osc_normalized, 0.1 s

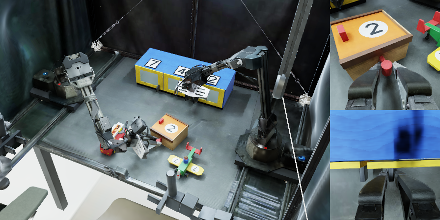R 180 -111 39, 45 -1 -89, -2 -100 1, 8. L -125 -62 35, 72 -60 -35, -64 -77 0, 18. Camera -963 -468 1076, 67 30 -68, 41 -91 0

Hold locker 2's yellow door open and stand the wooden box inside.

[-0.059, -0.015, -0.004, 0.000, 0.001, 0.118, 0.87, 0.004, -0.005, 0.000, -0.006, 0.007, 0.000, 1.00]
